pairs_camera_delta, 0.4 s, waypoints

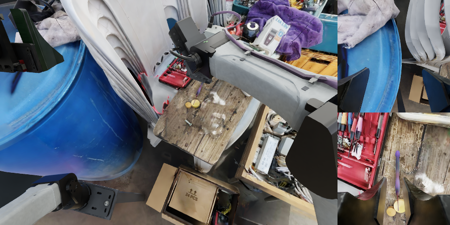R 113 -131 589, 30 -25 92, 91 37 -20, 26. L -285 -127 380, 21 -48 85, 98 12 -18, 87. Camera 558, -10 -44 -89

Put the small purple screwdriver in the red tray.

R: position x=-3 y=+3 z=+2 rotation rx=-0.7 ry=-0.8 rz=-0.1 grip=+1 | L: position x=+0 y=+0 z=+0 rotation rx=+0.1 ry=+0.0 rz=+0.0
